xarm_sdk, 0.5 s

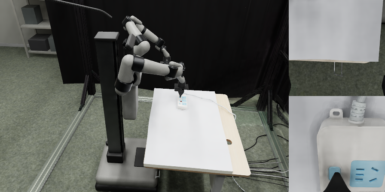R 385 197 44, -1 1 -100, 100 -3 -1, 0. L 272 350 150, 0 -34 -94, -100 0 0, 88. Base. Camera 220 -1312 1066, -6 82 -56, 100 7 0
right.set_servo_cartesian([385.1, 197.1, 43.7, -179.2, -0.3, 88.2])
right.set_gripper_position(0)
left.set_servo_cartesian([271.7, 350.5, 150.1, 179.7, -20.0, -89.9])
left.set_gripper_position(835)
base.move(0.0, 0.0, 0.0)

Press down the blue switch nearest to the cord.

right.set_servo_cartesian([395.6, 190.1, 119.7, -178.9, -0.7, 88.5])
right.set_gripper_position(666)
left.set_servo_cartesian([271.9, 350.5, 150.2, 179.8, -20.0, -90.0])
left.set_gripper_position(846)
